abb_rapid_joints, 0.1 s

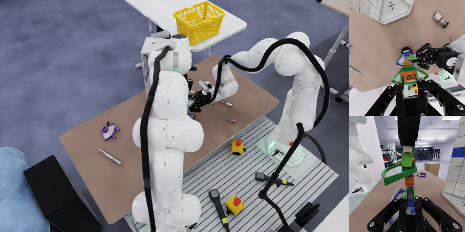R joints 43 12 -19 -144 120 103 -155, 426 -2 117, 17 99 0, 99 -16 2, 18. L joints -38 10 -4 -96 -3 99 -29, 424 13 211, -13 4 -99, -17 -99 -1, 39. Camera -274 578 1171, 50 -38 -78, -60 -80 0
T_ROB_R: MoveAbsJ [42.6,11.6,-18.9,-143.8,120.4,102.8,-155.1], vmax, fine, tool0;
T_ROB_R: g_MoveTo 18.1;
T_ROB_L: MoveAbsJ [-37.9,10.2,-4.3,-96.3,-2.5,98.8,-29.0], vmax, fine, tool0;
T_ROB_L: g_MoveTo 38.6;

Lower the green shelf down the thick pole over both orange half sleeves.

T_ROB_R: g_MoveTo 0.0;
T_ROB_L: MoveAbsJ [-37.9,10.5,-4.3,-96.3,-2.8,99.0,-28.9], vmax, fine, tool0;
T_ROB_L: g_MoveTo 0.0;
